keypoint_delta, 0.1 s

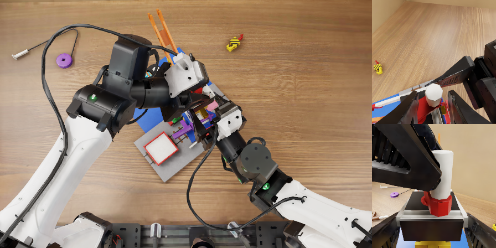R 32 654 260, -52 1 85, 85 1 52, 64. L 25 599 266, 83 50 24, 28 -2 -96, 28. Camera 890, -1 95 31, 100 1 0

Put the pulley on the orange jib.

R500500500504500503496500497 L485488494498499506501498498
